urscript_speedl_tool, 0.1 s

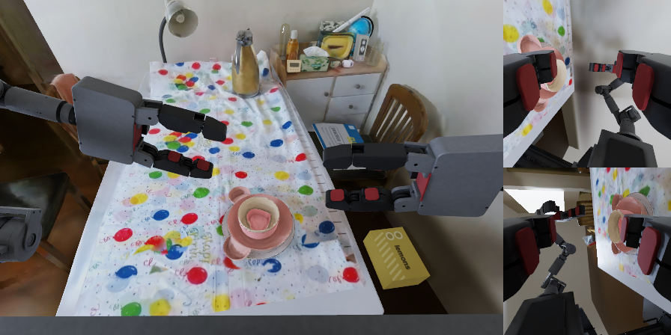R 174 395 353, -95 24 21, 24 97 -6, 106. L -94 384 432, 94 35 0, 35 -94 0, 106. Base. Head 0 45. Camera 604, 0 71 70, 100 0 0

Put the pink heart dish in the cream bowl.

halt
